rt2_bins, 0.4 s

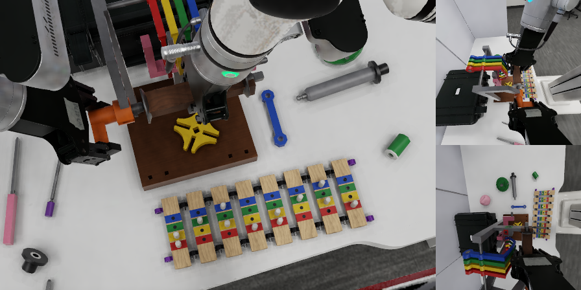R 377 20 235, 21 17 -96, -98 0 -22, 25. L 365 127 236, 3 -48 -88, -100 0 -3, 43. Camera 110 69 822, 32 -9 -94, -27 -96 0

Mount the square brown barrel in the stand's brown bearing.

0 128 128 128 128 128 128 202 128 128 126 129 79 127 137
